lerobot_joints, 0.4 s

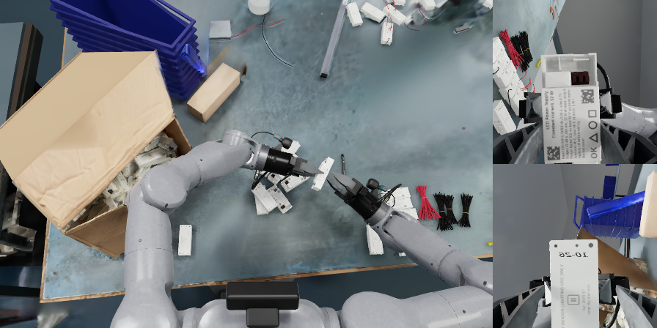R joints -39 -15 -16 -90 141 12 65, 396 -220 224, 62 77 13, 15 5 -99, 54. L joints 11 -83 37 -54 -140 36 -57, 394 -183 229, -27 -96 -9, -20 -4 98, 38. Camera 50 34 1220, 36 -1 -93, 0 -100 1
{"right_j1.pos": -38.9, "right_j2.pos": -14.6, "right_j3.pos": -16.1, "right_j4.pos": -90.1, "right_j5.pos": 140.5, "right_j6.pos": 11.7, "right_j7.pos": 64.5, "right_grip.pos": 69, "left_j1.pos": 10.7, "left_j2.pos": -82.7, "left_j3.pos": 37.3, "left_j4.pos": -54.0, "left_j5.pos": -140.4, "left_j6.pos": 35.8, "left_j7.pos": -57.2, "left_grip.pos": 48}

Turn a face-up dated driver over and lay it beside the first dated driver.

{"right_j1.pos": -37.8, "right_j2.pos": -16.3, "right_j3.pos": -15.2, "right_j4.pos": -90.5, "right_j5.pos": 141.1, "right_j6.pos": 11.0, "right_j7.pos": 62.4, "right_grip.pos": 29, "left_j1.pos": 10.7, "left_j2.pos": -82.8, "left_j3.pos": 37.2, "left_j4.pos": -53.9, "left_j5.pos": -140.4, "left_j6.pos": 35.9, "left_j7.pos": -57.2, "left_grip.pos": 29}
